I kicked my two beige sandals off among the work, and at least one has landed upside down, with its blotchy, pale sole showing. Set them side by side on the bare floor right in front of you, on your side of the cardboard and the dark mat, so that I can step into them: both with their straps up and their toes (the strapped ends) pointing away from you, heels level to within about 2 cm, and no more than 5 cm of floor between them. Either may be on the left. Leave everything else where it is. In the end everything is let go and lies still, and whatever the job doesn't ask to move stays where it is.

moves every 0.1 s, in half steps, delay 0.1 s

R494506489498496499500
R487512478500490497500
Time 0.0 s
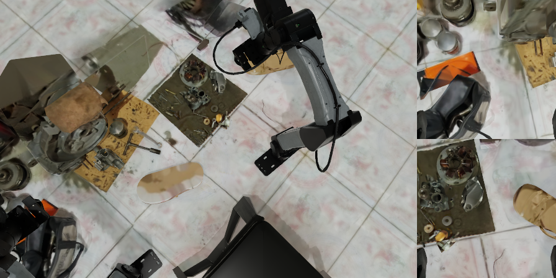C575 R529688367471590533577501564098 L384685251469587538578501562098

R476526455497480495500
R466532436497474492500
R472524438498476493500
R472524438498476493500
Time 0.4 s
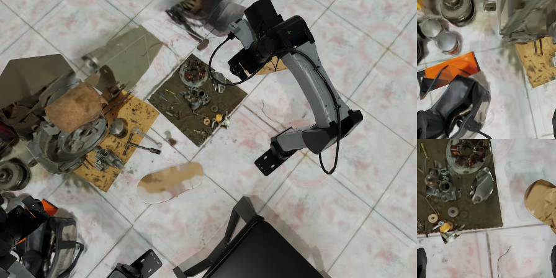C575 R524694359471592526568500574098 L384685251469587538578501562098

R470528437497476492500
R469534433495474490500
R466534430495472490500
R467534431496474489500
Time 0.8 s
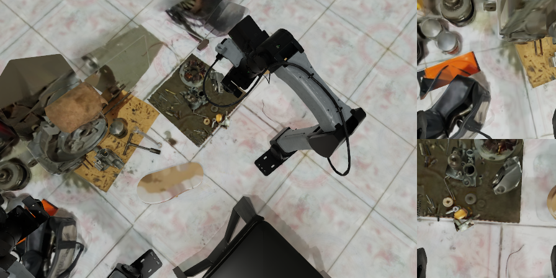C575 R518699349472594519555500583098 L384685251469587538578501562098

R469532433496474489500
R470534431495476490500
R472536432494476489500
R469538433494476489500
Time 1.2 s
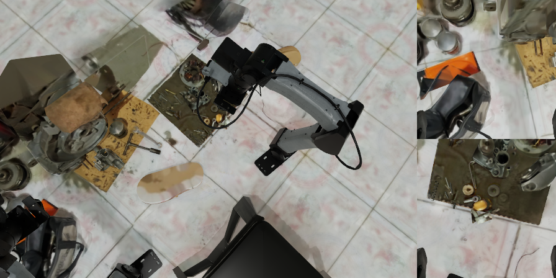C575 R512705337475596511540499592098 L384685251469587538578501562098

R467538431494474489500
R466542433493474486500
R466544433493474486500
R466544433493474486500
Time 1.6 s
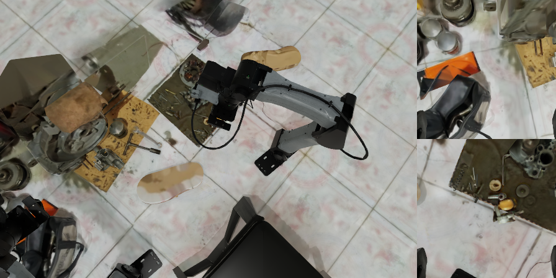C575 R506711326479598504524501597098 L384685251469587538578501562098

R466544433493474486500
R466544433493474486500
R466544430493474486500
R467546428493474486500
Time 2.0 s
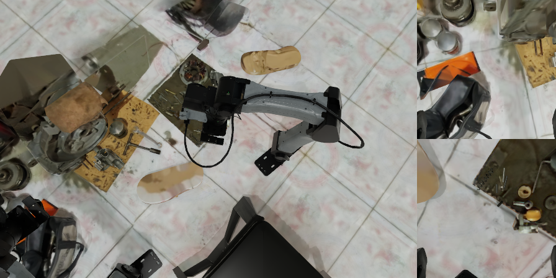C575 R499718315485599500508502600098 L384685251469587538578501562098

R470544428492474488500
R468544427491472486500
R468542424489470485500
R467540426489470485500
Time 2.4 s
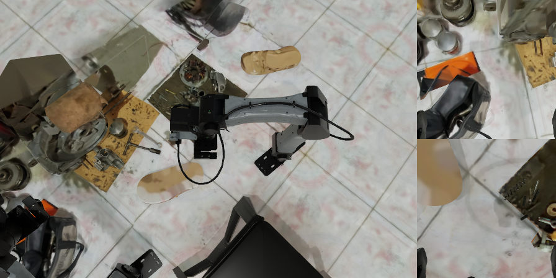C575 R494725304493600496494504600098 L384685251469587538578501562098

R475520446491478492500
R476512452491480495500
R480508456493480496500
R480510453492480493500
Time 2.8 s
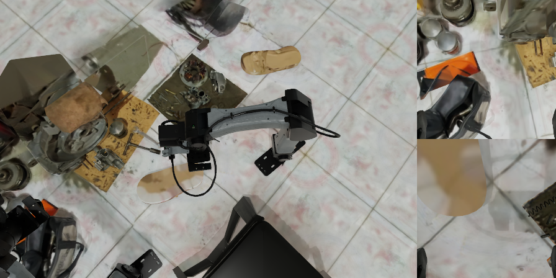C575 R489730297496600493484507599098 L384685251469587538578501562098

R486514456492480493500
R491510462492484493500
R494504471494486495500
R494502473494488495500
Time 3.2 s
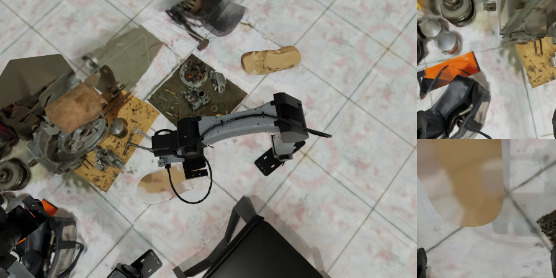C575 R487732293499600491478509597098 L384685251469587538578501562098

R494504473494488495500
R496504475494488495500
R497506473494488495500
R497504473494488495500
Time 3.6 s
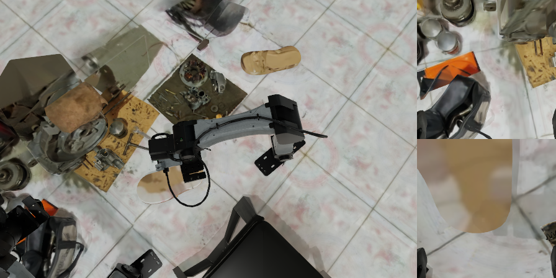C575 R485734291500600490475510596098 L384685251469587538578501562098

R500500479495490496500
R502498483495492496500
R503496487495494496500
R503496487495494496500
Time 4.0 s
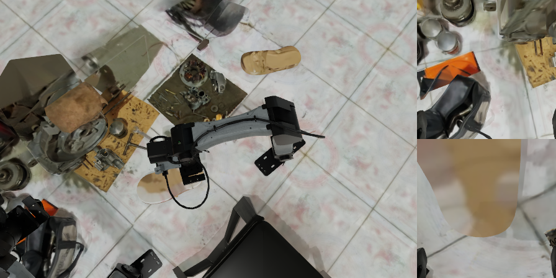C575 R485734289500599490473510596098 L384685251469587538578501562098

R503496487497494495500
R505496488497494495500
R505496488497494495500
R508498488497494495500
R506498490497494495500
R506498490497494495500
R508498488497494495500
R508498488497494495500
R508498488497494495500
R511506488495494493500
R512516486494492492500
R515534486489492491500
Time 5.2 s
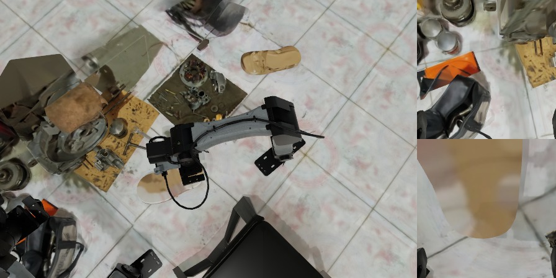C575 R484734289501599489472511595098 L384685251469587538578501562098

R518548486488492489500
R519554487489492488500
R515548489489494491500
R509538489491494492500
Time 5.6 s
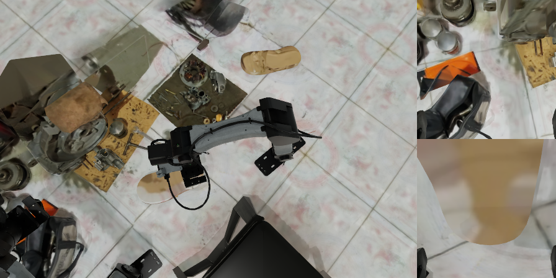C575 R486741287504599485469516594098 L384685251469587538578501562098

R509532492492496493500
R509528492492496493500
R512528495492498493500
R514524496494498492500
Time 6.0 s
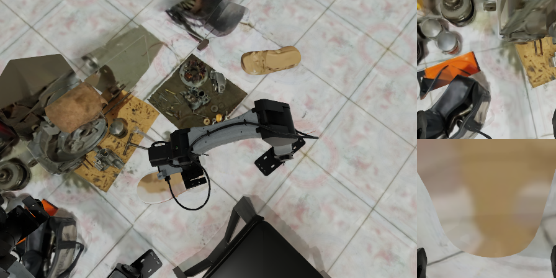C575 R486744286505598483468518593098 L384685251469587538578501562098

R512524495495498493500
R512524495495498493500
R514520496497498492500
R515516498497498492500
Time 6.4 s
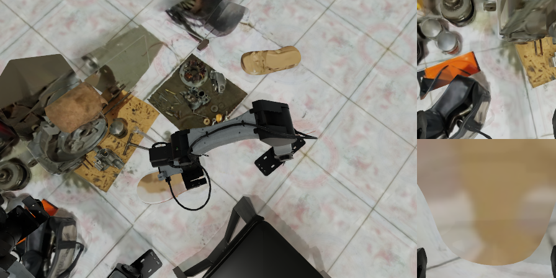C575 R486746285505598482468519593098 L384685251469587538578501562098

R514512499498498493500
R514510499498498493500
R514510499498498493500
R516508500498500493500
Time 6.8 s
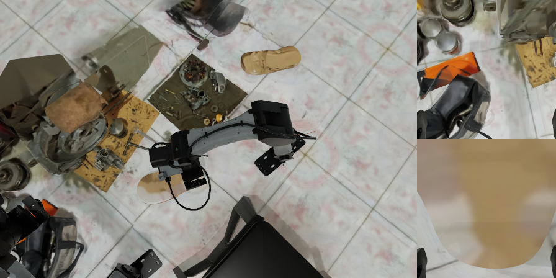C575 R486747285505598481467519593098 L384685251469587538578501562098

R516508500498500493500
R516508500497500492500
R516508500497500492500
R516508500497500492500
R516508500498498493500
R516508500498498493500
R516508500498498493500
R516508500498498493500
R517510502498500493500
R517510502498500493500
R514510505
R510508506
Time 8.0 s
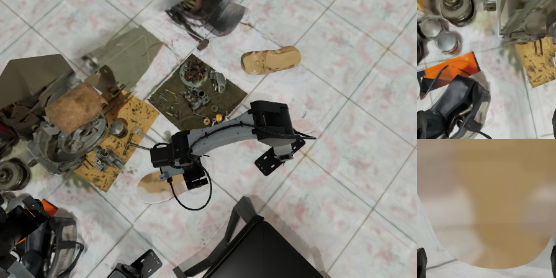C575 R487748285507598481467520592098 L384685251469587538578501562098

R509508505
R508506507
R505502504
R502500504
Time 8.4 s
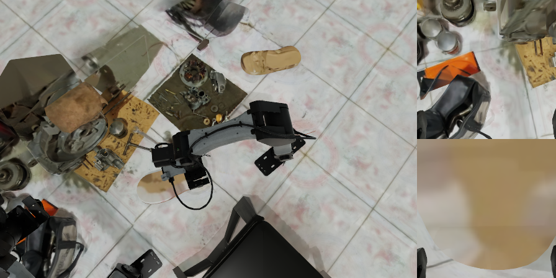C575 R489750286508598481467520592098 L384685251469587538578501562098

R500498503
R502498504
R503498503
R503498503
R503496503
R503496503
R503496503
R503496503
R503496503
R504496501
R503496500
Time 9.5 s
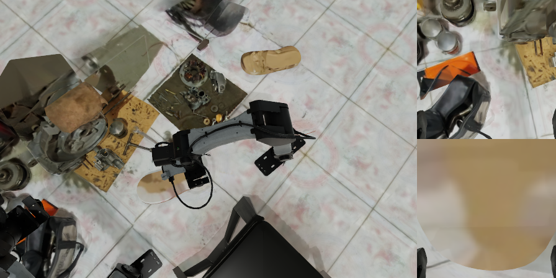C575 R488750286508598481467521592098 L384685251469587538578501562098

R503498500
R503498500
R501498498
R498498499
R497504497
R495510496
R494516495
R495522493
R498526493
R500524494
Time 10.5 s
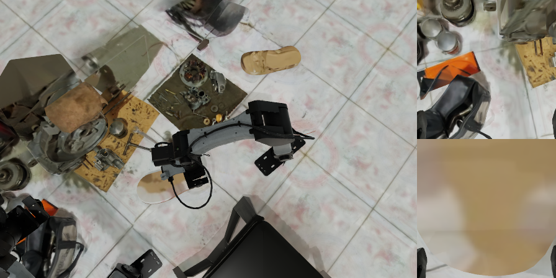C575 R488752286507598481467521592098 L384685251469587538578501562098

R500522494
R498520493
R500516494
R500514494
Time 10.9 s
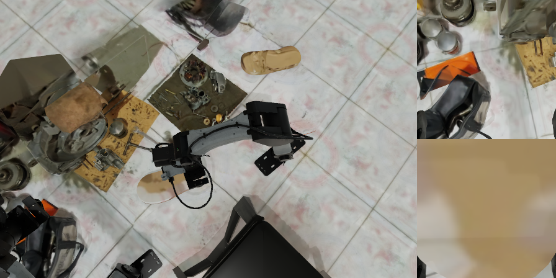C575 R488753286507598481467521592098 L384685251469587538578501562098

R500510494
R501510496
R502510494
R502510494
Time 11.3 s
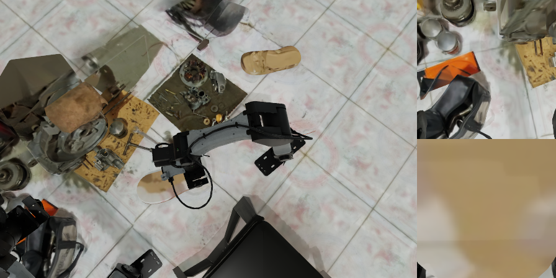C575 R487754286507598481467521592098 L384685251469587538578501562098

R502508494
R502508494
R502508494
R502508494
R502508494
R502508494
R501504496
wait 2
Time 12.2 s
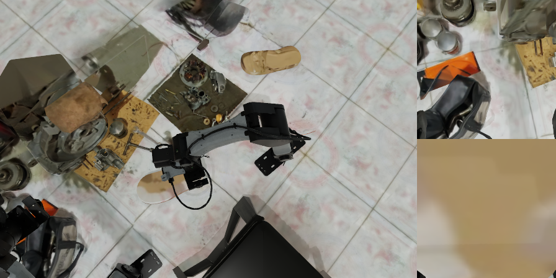C575 R488755286508598481468521592098 L384685251469587538578501562098

hold
R500500497500500500472
R500500497500500500472
R500500500500500500483
R500500500500500500483
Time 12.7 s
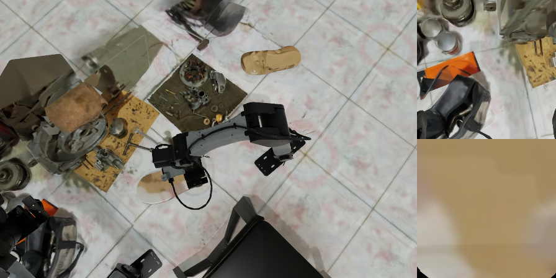C575 R488755286508598480468521592089 L384685251469587538578501562098

R500500500500500500482
L506500502504502501500
L509500505509504502500
R500490500 L522502511520510507478
R500478500 L532496521530518511478
R497454500499502502490 L543492530541524514488
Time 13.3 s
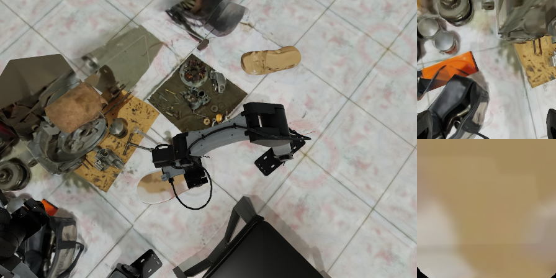C575 R488755286508598480468521592089 L387688250469585542579499561077

R496430502495506503490 L544484538548528518500
R487416502488514511490 L542484543551532518500
R479408503481522518490 L543482545552534519500
R473406503472528526490 L540478546551536521500
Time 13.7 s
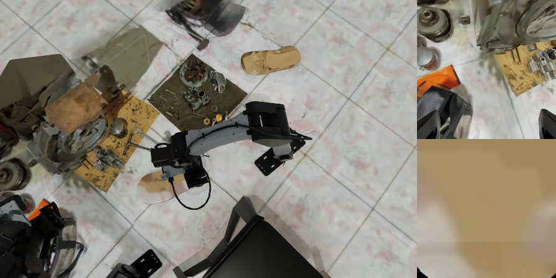C575 R489749285509597478472524593089 L395690253470573562586493550077

R466410505466534529490 L540476546551538521500
R465416504462536531490 L540474546550540522500
R467424498459536528490 L543474545551540524500
R467424495456534528490 L545472542550542525500
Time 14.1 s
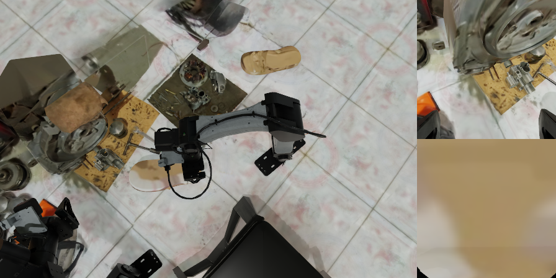C575 R486740287495593463487536592089 L401692258476556579593490535077

R464420492455532533490 L548470539550542525500
R461416490454530534490 L549466538548542527500
R460410488453528536490 L551468536548542527500
R459406486450524536490 L552468535547544528500
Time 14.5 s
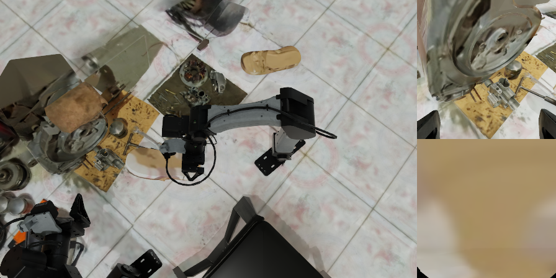C575 R484733287481583448499552585089 L407693262486537592598493517077

R459404486449522537490 L556466533547544528500
R464400484449520537490 L560464532544546528500
R462396483447516539490 L560466529544546528500
R463392481450512539490 L558468527543546530500
